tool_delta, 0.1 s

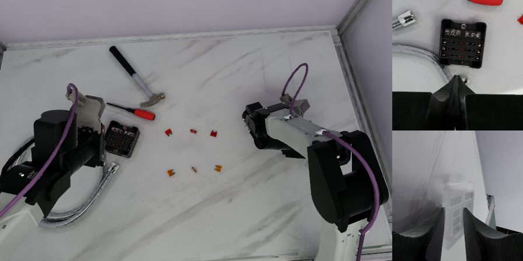R 346 738 207, 90 42 12, 44 -85 -29, 26. L -226 652 201, 14 74 65, 98 -1 -20, 0. Camera 763, 1 94 35, 100 -1 0

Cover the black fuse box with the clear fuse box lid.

R504517490505499503486 L500500500
